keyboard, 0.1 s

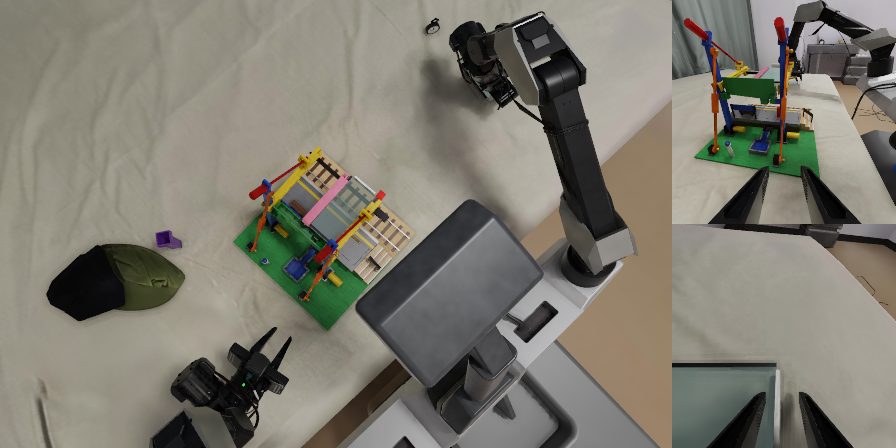R 389 1025 539, 50 86 13, 47 -14 -87, 28. L -107 927 -25, 46 53 71, 84 0 -54, 29. Camera 1060, 0 98 21, 100 0 0

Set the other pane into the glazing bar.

R> x1 L> x1
